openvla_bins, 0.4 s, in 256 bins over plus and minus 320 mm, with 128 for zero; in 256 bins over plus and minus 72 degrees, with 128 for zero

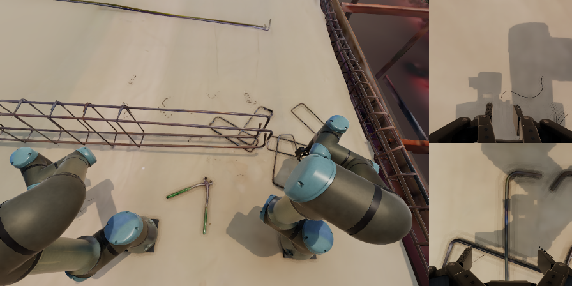R 467 75 1073, -1 48 88, -100 6 -5, 88. L -664 205 997, -1 50 86, 53 73 -42, 30. Camera 1030, 1 -50 -86

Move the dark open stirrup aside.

127 130 130 127 128 128 255 128 128 128 128 128 128 86
